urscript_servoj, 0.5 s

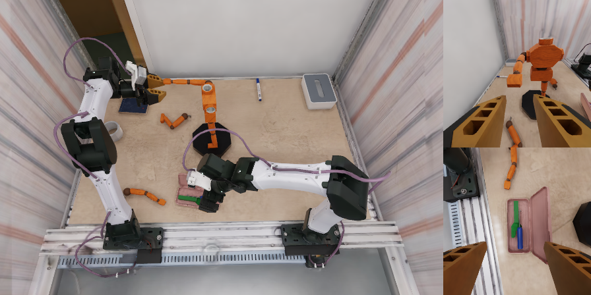R joints 68 90 60 -31 -4 -8, 127 52 119, 10 49 -87, 98 -21 0, 85. L joints 7 119 109 -61 80 75, 449 196 274, 17 -97 -16, -98 -17 -6, 40. Camera -171 4 939, 50 -1 -87, -2 -100 0
servoj([1.1949, 1.5641, 1.0517, -0.5416, -0.0782, -0.1465]) # right
rq_move(22) # right
servoj([0.1271, 2.0688, 1.8951, -1.0715, 1.3995, 1.3168]) # left
rq_move(145) # left

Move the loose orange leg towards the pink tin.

servoj([1.1949, 1.5654, 1.0518, -0.5416, -0.0782, -0.1465]) # right
servoj([0.1440, 1.9229, 1.5571, -0.5673, 1.2321, 1.0065]) # left
rq_move(146) # left
